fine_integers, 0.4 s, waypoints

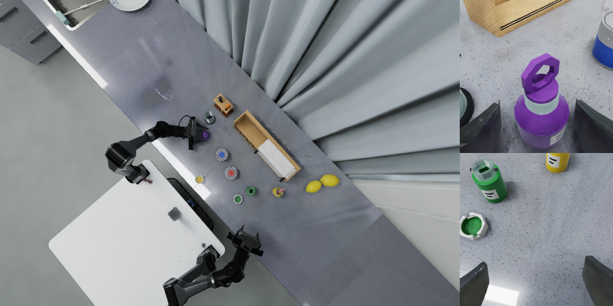R 261 -298 140, 63 22 -74, 33 -95 0, 69. L 407 196 21, 63 -62 -46, -70 -71 0, 60. Camera 358 -55 1299, 6 7 -100, 75 -66 0
26099,-29760,14040,-27893,-4693,-10696,6908,40684,19625,2055,22119,-9002,13491,5969

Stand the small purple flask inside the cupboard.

26109,-29767,14036,-27901,-4695,-10696,6992,40462,19319,2507,24437,-3834,16178,5974
